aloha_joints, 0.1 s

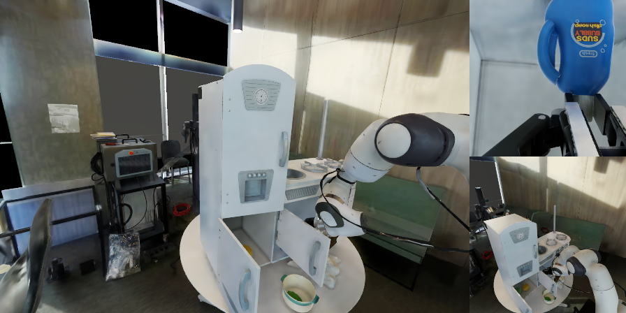R joints -8 33 -5 -116 135 145 -155, 686 -98 198, 83 23 -52, -27 96 1, 24. Camera 44 492 747, 88 -40 -24, -41 -91 3
[-0.143, 0.581, -0.085, -2.024, 2.359, 2.534, -2.698, 0.27]

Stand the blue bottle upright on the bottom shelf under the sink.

[-0.138, 0.617, -0.094, -1.969, 2.350, 2.523, -2.678, 0.00]
